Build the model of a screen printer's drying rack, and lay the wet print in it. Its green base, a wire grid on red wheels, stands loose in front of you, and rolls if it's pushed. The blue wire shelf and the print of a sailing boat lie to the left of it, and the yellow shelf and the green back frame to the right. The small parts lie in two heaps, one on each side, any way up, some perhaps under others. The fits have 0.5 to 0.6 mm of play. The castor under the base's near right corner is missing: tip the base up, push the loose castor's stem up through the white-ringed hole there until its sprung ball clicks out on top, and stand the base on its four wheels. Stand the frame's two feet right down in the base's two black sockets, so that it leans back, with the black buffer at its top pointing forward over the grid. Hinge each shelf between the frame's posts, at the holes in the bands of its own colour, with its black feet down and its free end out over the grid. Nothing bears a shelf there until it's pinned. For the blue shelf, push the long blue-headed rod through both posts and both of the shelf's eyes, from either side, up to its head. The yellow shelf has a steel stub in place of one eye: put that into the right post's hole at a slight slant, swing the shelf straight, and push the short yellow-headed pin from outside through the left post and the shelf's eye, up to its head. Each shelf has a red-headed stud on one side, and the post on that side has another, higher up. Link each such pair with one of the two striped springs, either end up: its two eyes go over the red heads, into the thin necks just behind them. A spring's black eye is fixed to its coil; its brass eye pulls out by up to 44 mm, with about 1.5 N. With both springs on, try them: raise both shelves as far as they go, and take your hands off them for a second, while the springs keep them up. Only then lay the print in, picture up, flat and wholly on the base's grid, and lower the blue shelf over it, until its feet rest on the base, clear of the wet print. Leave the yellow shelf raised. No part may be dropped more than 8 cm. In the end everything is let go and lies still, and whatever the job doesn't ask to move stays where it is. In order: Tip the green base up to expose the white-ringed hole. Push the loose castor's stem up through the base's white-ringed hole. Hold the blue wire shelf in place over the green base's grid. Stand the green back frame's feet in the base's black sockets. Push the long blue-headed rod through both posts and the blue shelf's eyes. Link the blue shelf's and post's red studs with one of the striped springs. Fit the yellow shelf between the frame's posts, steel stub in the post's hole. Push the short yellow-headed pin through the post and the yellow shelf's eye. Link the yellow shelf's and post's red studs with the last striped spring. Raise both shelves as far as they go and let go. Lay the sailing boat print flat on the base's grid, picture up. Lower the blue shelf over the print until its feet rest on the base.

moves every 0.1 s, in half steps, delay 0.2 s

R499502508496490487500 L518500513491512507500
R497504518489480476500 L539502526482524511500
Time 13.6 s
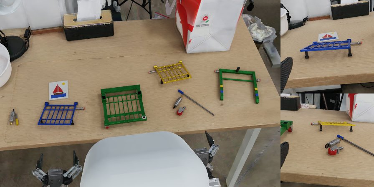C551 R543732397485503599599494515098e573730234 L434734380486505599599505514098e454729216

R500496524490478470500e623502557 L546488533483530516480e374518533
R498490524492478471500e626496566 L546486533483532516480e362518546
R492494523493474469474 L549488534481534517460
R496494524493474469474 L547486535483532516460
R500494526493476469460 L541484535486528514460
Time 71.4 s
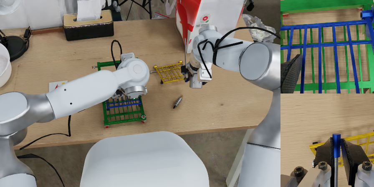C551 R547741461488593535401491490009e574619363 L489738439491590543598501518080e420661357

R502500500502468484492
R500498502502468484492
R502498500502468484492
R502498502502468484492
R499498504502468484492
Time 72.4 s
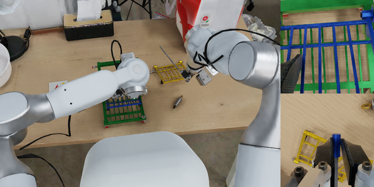C551 R548740461495595532425518436009e567617363 L489738439491590543598501518080e420661357

R504502503498468484492
R502502502498468484492e497506506
R500502502498468484492e501508504
R496502501496468485492
R498504500496468485492
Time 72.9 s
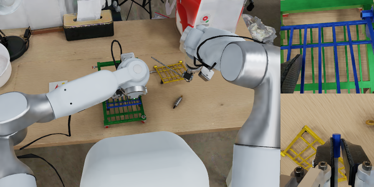C551 R549740461500596529448525418009e563618364 L489738439491590543598501518080e420661357

R500502502494468485492e499512508
R504504501492468485492e505516509
R495504503494468487492
R498504502492468487492
R500502502490468484492e495516509
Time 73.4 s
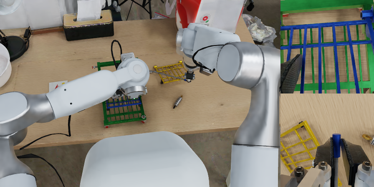C551 R549741461506597525481526405009e562620365 L489738439491590543598501518080e420661357

R503502505492470485492e502518510
R490504502493472491492
R490504499494476489492
R486502498495484491492
R484504500499492496492e515512506
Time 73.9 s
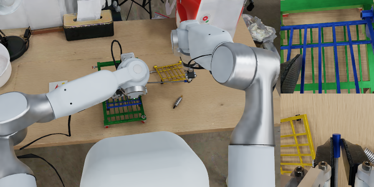C551 R549742461512597520510519402009e560623367 L489738439491590543598501518080e420661357

R486502500e525512506
R481504495497498504492
R489504494
R494502499
R496502501
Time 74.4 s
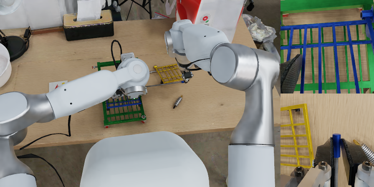C551 R546742460514597519517517403009e560625368 L489738439491590543598501518080e420661357

R496502501
hold
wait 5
L500504498510500501490
L500508498520500503490
L499514492522502503490
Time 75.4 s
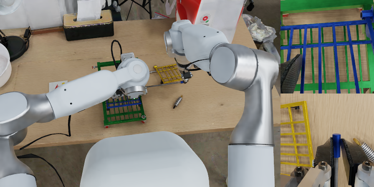C551 R546742460514597519517517403009e561625368 L489738439491589545598501518080e420661357

R498500500e522508503 L497518491522502503490
Re526510504 L497518491521502505490
R496502499 L497520491521502505490
L497520491521500505490e500498500
L497522491521500505490e504496503
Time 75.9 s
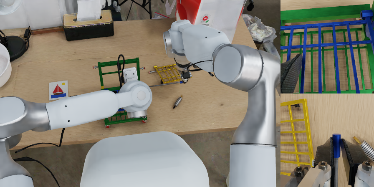C551 R545742460513597519517517403009e563626369 L490739439489577563598500518080e417663356

Re518508503 L495512495511502506490
Re518508503 L495508495
L496502499
L496502499
L496502499
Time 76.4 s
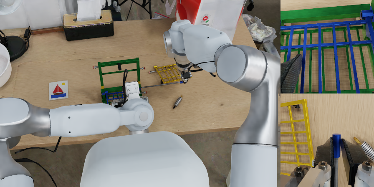C551 R545742460513597519517517403009e565627369 L490742438487569571599500517080e418663356

L496502499
L496500501
L496500501
hold
hold
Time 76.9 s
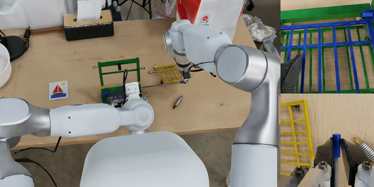C551 R545742460513597519517517403009e565627369 L490742438487569571599500517080e418663356

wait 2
R502500500
R502500502
hold
R502500502 L500500502
Re516510502 Le508486503
R502502502e520512503 L500502500502500500490e508482503
L502500500
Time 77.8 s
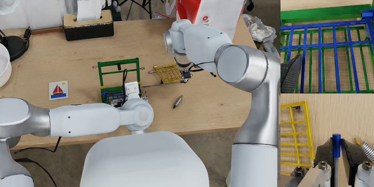C551 R546742461514597519517517403009e565627369 L489742438487569571598500518080e418663356

hold
hold
hold
hold
hold
hold
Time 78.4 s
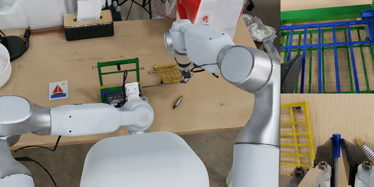C551 R546742461513597519517517403009e567629370 L489742438487569571598501518080e418661356

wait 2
R496498497
R493496495 L502498500
R489496494
R486498498
R482498497
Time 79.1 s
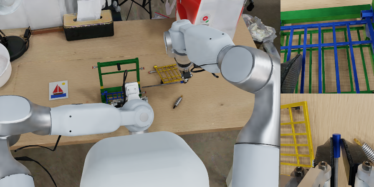C551 R546742461514597519517517403009e567629369 L489742438487569572598500518080e419661356

R480500497e506508503
R481500495e508510503 Le504486501
R481502495 Le504484501
R484502496
R484502498
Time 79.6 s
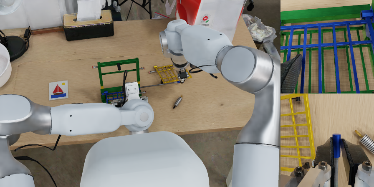C551 R542742460514597519517517403009e568630370 L489742439487569571598500518080e419660356

R482502497
R483502495
R488500496e508508503
R492500497e510508503
R494502497
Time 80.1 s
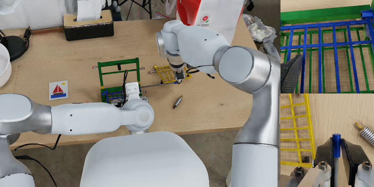C551 R539742460514597520517517403009e566630370 L489742439487569572598500517080e419659356

hold
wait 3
R480502497
R464502495
R466502495
R474502496
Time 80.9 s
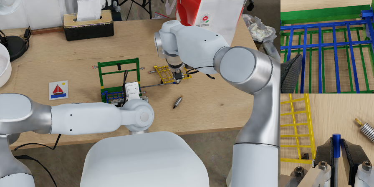C551 R537742459514597519517517403009e567631370 L489742439487569572598500517080e419659356

R476502496e501510504
R474500496e501512504
R478502497
R492500501
R492500501500500500514
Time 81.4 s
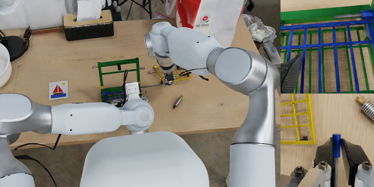C551 R530742458514597519517517403009e565632371 L489742439487569572598500517080e419659356

R492500501500500502509
R494502499498500512507
R498502500497498522500
R504504501496496530500
R502506500495496534500e578528494
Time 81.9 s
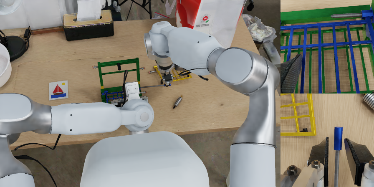C551 R527742457508598519518517403017e567634371 L489742439487569572598500517080e419659356

R504506501495496536500e578534494
R502508500493496535500
R504506503493496535500
R504506503495496536500
R508506503495496534500
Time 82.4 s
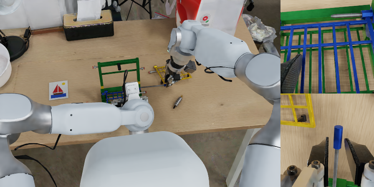C551 R526743457478597513518517403017e583639370 L489742439487569572598500517080e419659356

R508508503494498529500
R508506503495500517500
R508504503499500508500
R502500502500500502483
R504500503500502500483
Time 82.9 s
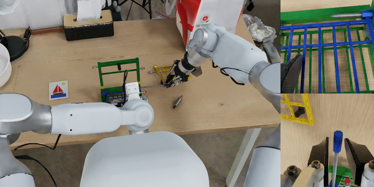C551 R526744457456589508518517403017e591647369 L489742439487569572598500517080e419659356

R502500502500502500490
R502500502500500500492
R502500502500500500492
R502500502500500500492
hold
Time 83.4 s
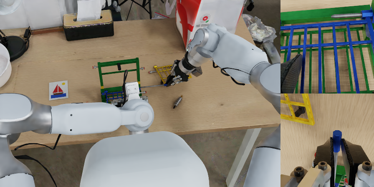C551 R526744457455589508518517403009e591648369 L489742439487569572598500517080e419659356

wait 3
R484500496
R469498493
R455496491500500498492
R449494490
R459494490
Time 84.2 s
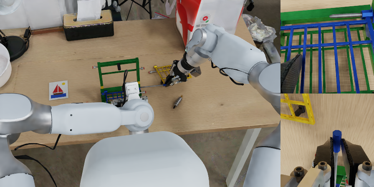C551 R525744457457590509516517403009e590648369 L489742439487569572598501518080e419659356

R467496491 L504500499
R475498494
R469498493
R471496494
R467496491 L504500499
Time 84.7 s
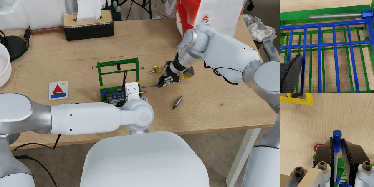C551 R519744457458590509516517403009e588647370 L489742439487569572598501518080e419659356

R463496488 L506500499
R459496488 L507500497
R455494487500494502492 L509500497
R454494485499494504492 L510500498
R458494485499494504492 L514500498
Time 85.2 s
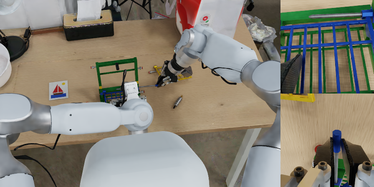C551 R517744457459590510515518403009e587646371 L488742439485568571598501519080e419659356

R462494484497494504492 L517500496
R462496484497494504492 L517500496
R464496484499494506492 L517500496
R468496485499496506492 L517500496
R470496485499496506492 L517500496
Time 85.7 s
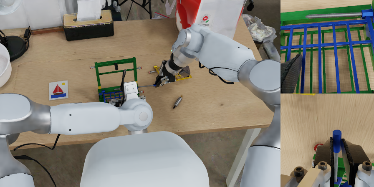C551 R516744457459591509516517403009e585646371 L487742439485568571598501519080e419659356

R472496486497496504492 L517500496
R472496486497496504492 L517500496
R472494486497496504492 L517500496
R472496488499496504492 L517500496
R472496488499494504492 L517500496
R466494487499494504492 L517500496499502496490
R460494486497494504492 L517502496497502493490
R456494485497492504492 L517502496497502493490
R452494485499492504492 L519502497499504496490
R450494482499492504492 L523502497499506496490
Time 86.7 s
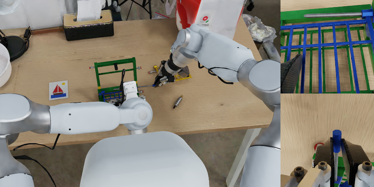C551 R515744457459591509516517403009e585646371 L487742439485569571598500521080e419659356

R446494480499492504492 L523502497499506496490
R444494479497490504492 L525500496501506496490
R500500500500500500492 L500500500500500500490
R500500500 L500500500
hold
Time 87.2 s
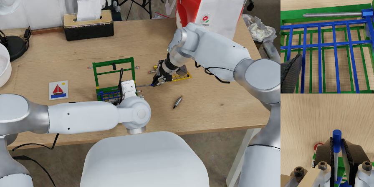C551 R513744457460591509517518403009e583646372 L485742439484570570598500521080e418659356

R496500499
R496500499
R490498499500498500492 L502500498498498500490
R484498498500496498492 L504500499496496499490
R480498497
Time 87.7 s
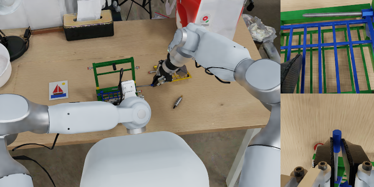C551 R513744457460591509517518403009e583646372 L485742439485570570598500521080e418659356

R475498494
R473498492500496500492 L505502497
R471498492500494500492 L505502497
R469498491498494500492 L505502497e504484501
R471498494498494498492 L504500499e504482501
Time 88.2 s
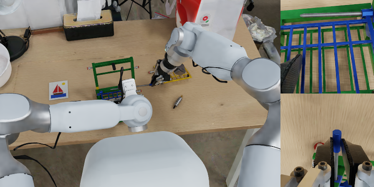C551 R511744457462592509519518403009e581646372 L485742439483571569597501523080e419658356

R477498494
R479500495
R486500498
R486500498
R483500495
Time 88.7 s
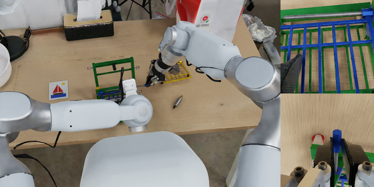C551 R507744456463592508521517404009e577646373 L486742439483571569597501523080e419657356

R481500495
R477500494
R471498492
R467498491 Le504484501
R465498491 L504500499e504484501
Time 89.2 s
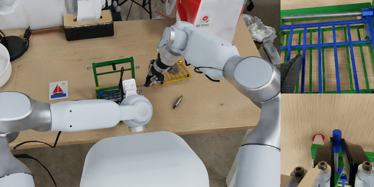C551 R506744457463593508521517404009e577646373 L485742439483571569597501523080e419657356

R461498488499494504492 L506500499
R462498486499494504492 L510500498
R460498486499496504492 L512500498
R456500485 L512502498
R500500500500500500492 L500500500500500500490
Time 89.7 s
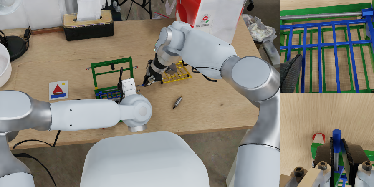C551 R504744457464593509521517404009e575645374 L484742439482571568597501524080e420656356

R500500500 L500500500
hold
R496500499
R496500499
R492498499500498498492 L500500500498498498490
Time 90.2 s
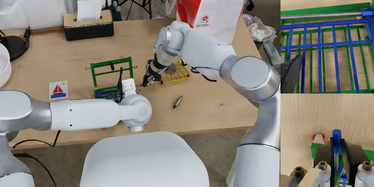C551 R504744457464593509521517404009e575645374 L484742439482571568597501524080e420655356

R490498499501496494492 L502500498497498495490
R484498498501496494492
R480498497
R479498495
R477500494
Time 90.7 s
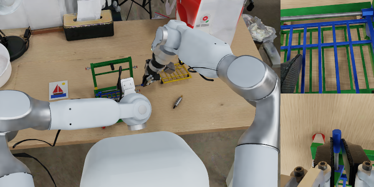C551 R503744457467594509522517404009e573645374 L484742439483572567597500525080e419655356

R473500494
R469498491
R467498489 L504500501
R463498488 L506500499e506490501
R460498486 L506500499e508488501
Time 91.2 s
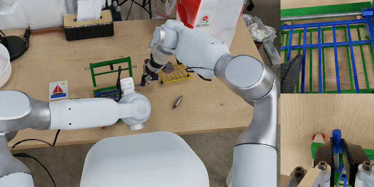C551 R502744457468594509522517404009e571645374 L483742439482572567597500525080e419655356

R460498484499494504491 L510500500
R458498484499494504491e493512503 L512500500
R454498481497494504491e493512505 L514500498
R500500500500500500491 L500500500500500500490
R500500500 L500500500
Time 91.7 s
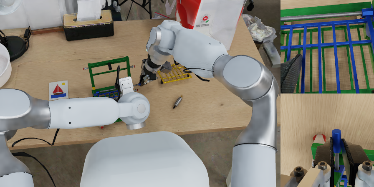C551 R501744457469595510522518404009e571645375 L482742439481572567596501526080e419654356

hold
R494500497
R494500499
R496498497498500498491
R498498498499500496491
R498500498498502500491
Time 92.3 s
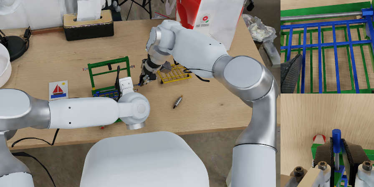C551 R501744457470595510522517404009e571646375 L482742439481572567596501526080e419653356

R496502497497504506491
R496504499497500510491
R496504501499496510491
R495502503499492506491
R495502503500490502491
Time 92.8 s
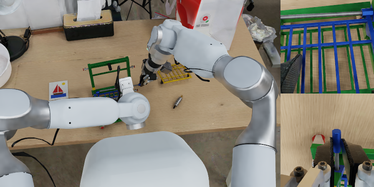C551 R501744457467594508521516404009e571647375 L482742439481572567597501526080e419653356

R495500503501492496491
R495500503503494492491
R498498502503498490492
R498498500503502490492
R498498500503506494492e506500499
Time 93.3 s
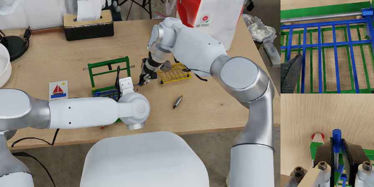C551 R501744458468595506527516405009e569648375 L482742439481572567597501526080e419653356

R498498498502508500491e514504498
R492500497499506504491
R488500496
R483500495499498504491
R477500494499498506491
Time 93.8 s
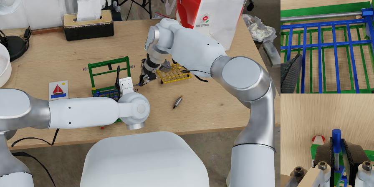C551 R501744457471595509523516404009e570647375 L482742439481572567597501526080e419653356

R473500494499496506491
R469500493499496504491
R467498491
R463498488 L504500499
R462498486 L506500499
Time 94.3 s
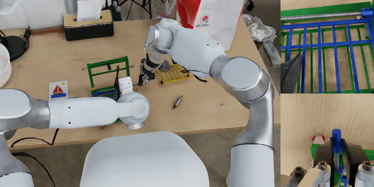C551 R500744458470595509523516404009e570648375 L481742439481572567596501527080e419653356

R458498485e491512503 L508500499
R456498483499494504491e491512503 L510500500
R452498481499494504491 L512500498
R452498481497494504491 L516500498
R449498478497494504491 L516500498
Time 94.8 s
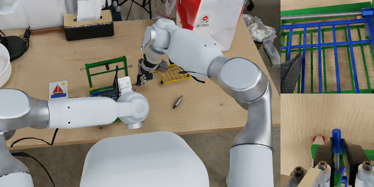C551 R498744458472595510523516404009e569649376 L480742440479572567596502528080e419653356

R500500500500500500491 L518500499
R500500500 L520500499
R496500497 L520500499
R492500497 L516500498
R492500499 L517500496
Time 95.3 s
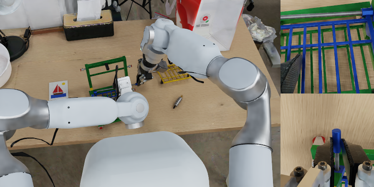C551 R498744458472596510522516404009e568649376 L480742440480572567596501528080e419653356

R498500500 L516500498
R504500501 L516500498
R504500501 L516500498
R508500503 L514500498
R511500506 L512500498
R509500505 L512500498
R507500505 L509500497
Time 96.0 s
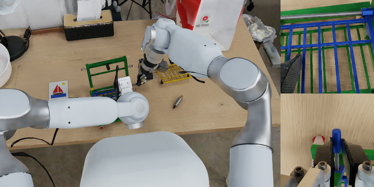C551 R499744458472595509523516404009e569649376 L481742440480572567596501527080e419653356

R505500505 L507500497
R505500507 L507500497
R505500507 L507500497
R503500507 L507500497
R503500507 L506500499
R503500507 L506500499
R503500507 L506500499
R507500507502502498491 L507496497490500497490
R511498508503502496491 L509494497481498493490
R515498510503500494491 L509492497475498490490
R517498511503500492491 L504490499475498490490
